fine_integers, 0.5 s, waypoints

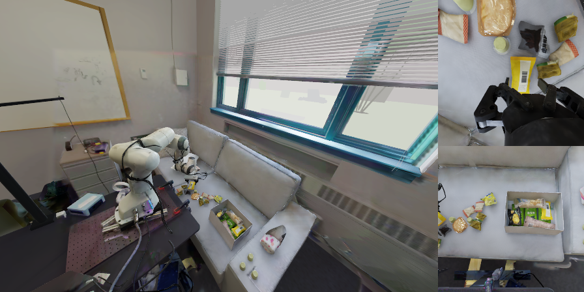R 483 292 33, -4 1 -100, -72 69 4, 75. Camera -73 -677 1075, 62 64 -45, 74 -67 6
48294,29236,3336,12148,-28610,-456,7513

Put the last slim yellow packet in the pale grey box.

48958,29671,931,12004,-28956,-333,7527
